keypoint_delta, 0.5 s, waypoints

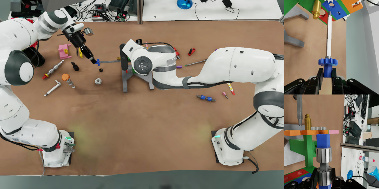R -18 812 606, -7 70 71, -8 -72 69, 30. L -283 891 589, 57 53 -63, 10 -80 -59, 17. Camera 1172, 0 92 39, 100 0 0

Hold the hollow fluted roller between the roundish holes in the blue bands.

R500538499498479521503522480 L500500500498514510502486490
